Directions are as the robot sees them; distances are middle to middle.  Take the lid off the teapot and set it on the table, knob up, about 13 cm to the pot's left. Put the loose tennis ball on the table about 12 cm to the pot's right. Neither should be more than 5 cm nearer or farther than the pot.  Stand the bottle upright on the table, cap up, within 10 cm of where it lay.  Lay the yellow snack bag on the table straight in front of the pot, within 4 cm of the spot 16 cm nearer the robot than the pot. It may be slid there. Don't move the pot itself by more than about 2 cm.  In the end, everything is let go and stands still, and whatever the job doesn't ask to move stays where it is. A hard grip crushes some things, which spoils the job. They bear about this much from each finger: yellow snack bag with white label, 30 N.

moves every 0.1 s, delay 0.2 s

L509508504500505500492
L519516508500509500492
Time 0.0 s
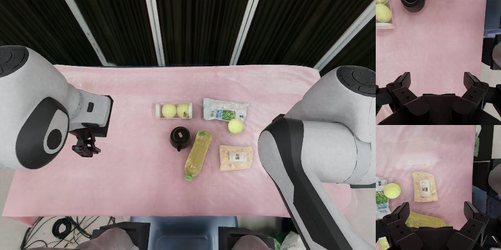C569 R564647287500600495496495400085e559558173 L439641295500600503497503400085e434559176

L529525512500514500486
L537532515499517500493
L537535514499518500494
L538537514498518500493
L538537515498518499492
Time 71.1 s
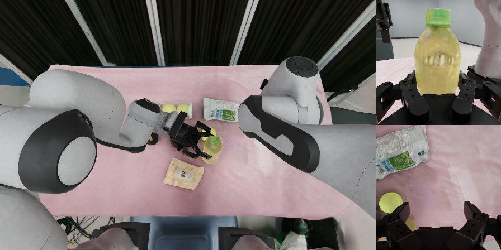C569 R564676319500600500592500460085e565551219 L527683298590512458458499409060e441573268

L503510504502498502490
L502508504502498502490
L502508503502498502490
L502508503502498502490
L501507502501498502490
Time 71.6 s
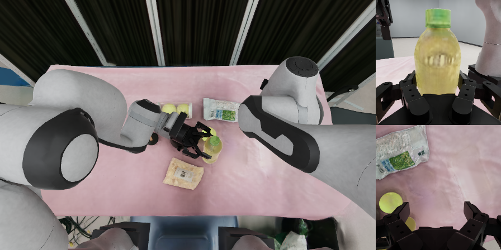C569 R564676319500600500592500460085e565551219 L527685299590513458458499409060e442574269

L501505501
L500502500
hold
hold
hold
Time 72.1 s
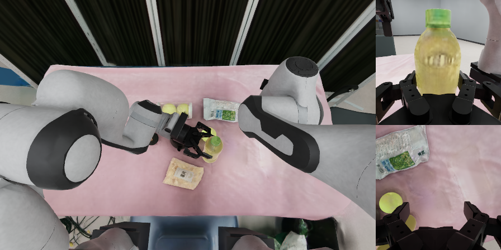C569 R564676319500600500592500460085e565551219 L527686299590514460459499409060e442575270

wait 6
L499501499
L499502499
L499505500
L500508500
L500509501
L500510501
L500508501
L500507502
L501505502
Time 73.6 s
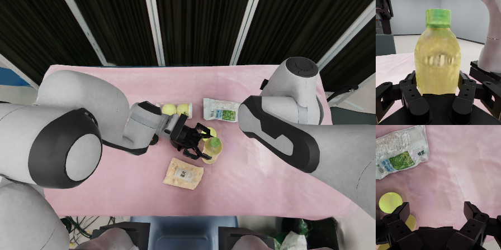C569 R564676319500600500592500460085e565551219 L527688298590515460460499409060e442575270

L501505503
L501504503500500500525
L501504503500500500525
L501504503500500500525
L501503502500500500519
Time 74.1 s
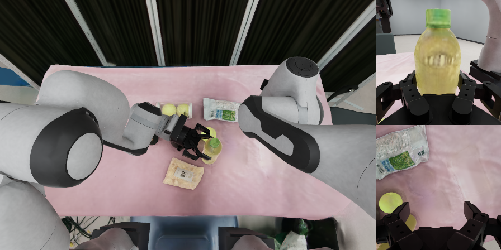C569 R564676319500600500592500460085e565551219 L527688299591515460460499408070e442575270

L501504501500501500510
L500504499
L500505499
L500504499
L499503499
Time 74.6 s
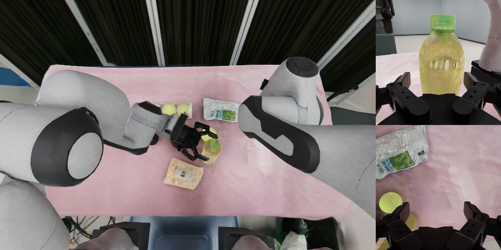C569 R564676319500600500592500460085e565551219 L527689299591515460460499408085e442576271

hold
hold
hold
hold
L492493502
L486487505
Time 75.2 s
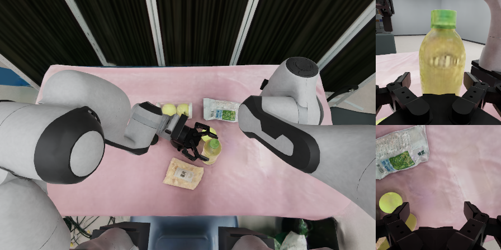C569 R564676319500600500592500460085e565551219 L527689299590515460459499409085e442576271

L476477510
L468467513
L463460516
L461457516
L465461512
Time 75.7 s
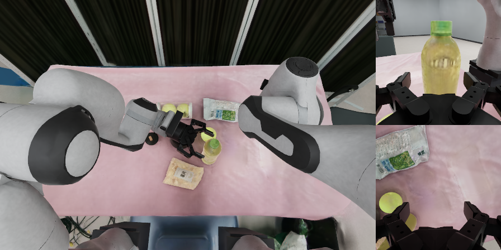C569 R564676319500600500592500460085e565551219 L519683304590514459459501409085e439574269

L471465509498499502500
L482476503498499502500
L491485499497499502500
L496491495497499502500
L498494494497500501500
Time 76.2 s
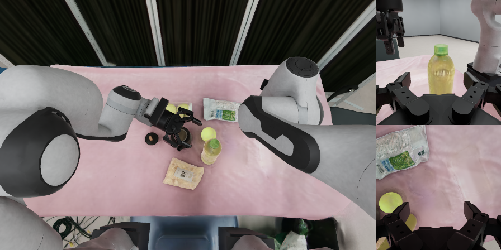C569 R564676319500600500592500460085e565551219 L511674308590515460459502409085e436569264

L498495494497500501500
L498495494497500501500
L498496495
L498496496
L498496498
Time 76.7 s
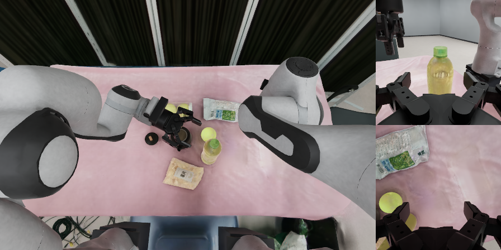C569 R564676319500600500592500460085e565551219 L511674307590514459459500409085e436569264

L498497499
hold
hold
hold
hold
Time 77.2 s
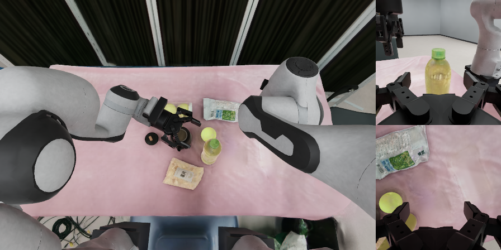C569 R564676319500600500592500460085e565551219 L510673306590515460459499409085e436568262

hold
hold
hold
hold
hold
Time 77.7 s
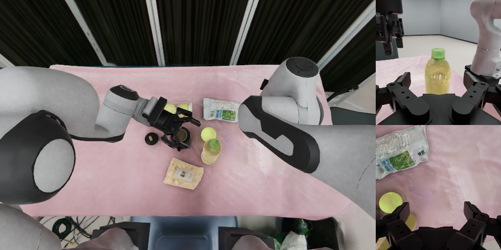C569 R564676319500600500592500460085e565551219 L510673306590515460459499409085e436568262

hold
hold
hold
hold
hold
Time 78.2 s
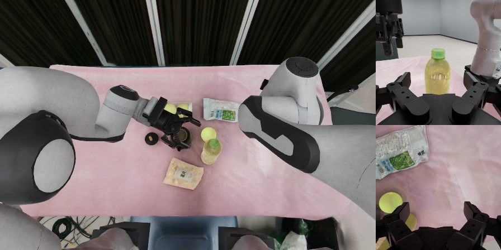C569 R564676319500600500592500460085e565551219 L510673306590515460459499409085e436568262

hold
hold
hold
hold
hold
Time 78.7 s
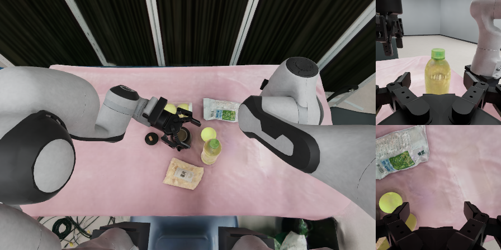C569 R564676319500600500592500460085e565551219 L510673306590515460459499409085e436568262

done
